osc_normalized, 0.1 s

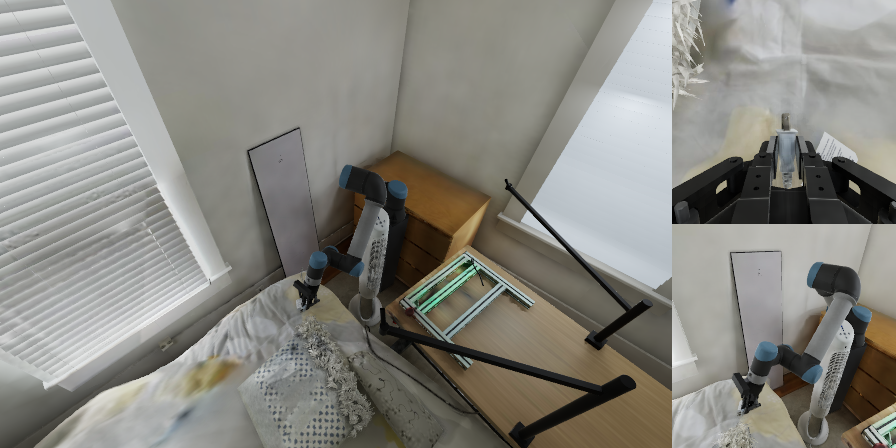R 781 207 749, 37 8 -93, 20 -98 0, 16. Camera 1125 927 2120, -41 -56 -72, -81 59 0

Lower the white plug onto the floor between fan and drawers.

[-0.007, -0.033, -0.003, -0.001, 0.001, 0.007, 1.00]
